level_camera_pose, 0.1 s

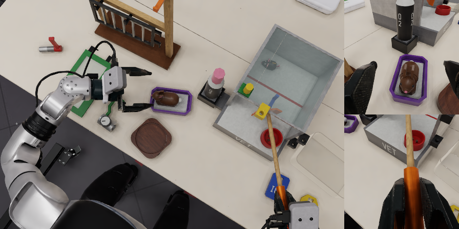R 238 713 -9, -4 56 83, 100 -2 7, 17. L -59 745 244, 96 26 9, 10 0 -100, 77. Camera 849, 0 97 24, 100 0 0
R560678248496556583600498507017 L485686311596526509510500400077

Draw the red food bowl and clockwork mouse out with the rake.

R555680255494556582600499508000 L485686311596526510510500400076
